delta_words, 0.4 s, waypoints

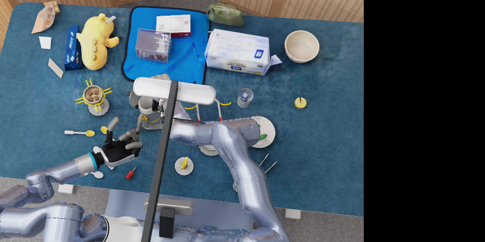R -106 1373 533, -49 83 -27, -32 12 94, 55, tips -19 91 127, -31 140 139, -27 82 75, -44 82 67, -61 88 57. L -163 1295 441, 5 -25 97, 77 63 12, 72, tips 39 80 128, 56 145 137, 54 83 87, 90 89 99, 80 91 59. Camera 1505, 0 95 32, 100 0 0

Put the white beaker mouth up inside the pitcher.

R down 6 tipaway 0 open 4t500500500i500500500 L right 1 tipaway 1 tipleft 1 open 8t500501500i500499500
